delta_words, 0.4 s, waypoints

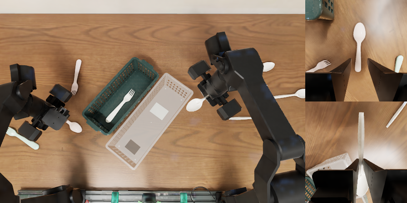R 177 619 187, -1 100 0, 54 0 -84, 7. L -339 675 133, 0 100 0, -54 0 -84, 32. Camera 753, 0 96 27, 100 0 0

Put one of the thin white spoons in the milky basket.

R left 150 near 63 tipnear 2 ccw 15 tipleft 3 close 7 L left 1 down 21 near 1 cw 2
